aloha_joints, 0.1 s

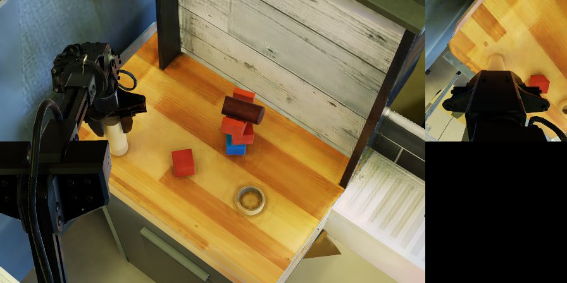R joints 40 29 5 2 55 -10, 282 237 77, -1 0 -100, 75 -66 -1, 29. Camera 26 -154 895, 35 29 -89, 64 -77 0
[0.698, 0.501, 0.087, 0.029, 0.953, -0.167, 0.51]

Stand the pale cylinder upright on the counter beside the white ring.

[0.697, 0.461, 0.081, 0.026, 0.972, -0.165, 0.39]
